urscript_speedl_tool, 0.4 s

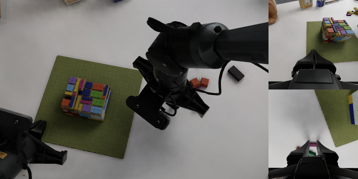R 53 675 273, 5 100 6, -76 0 65, 22. L -201 674 216, 22 68 70, 96 0 -29, 0. Camera 688, -2 92 40, 100 2 0

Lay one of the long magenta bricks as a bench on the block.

speedl(in_tool([-0.003, 0.025, -0.046, -0.12, 0.03, 0.12]), a=5) # right
rq_move(213) # right
speedl(in_tool([0.000, 0.000, 0.000, 0.00, 0.00, 0.00]), a=5) # left
rq_move(255) # left
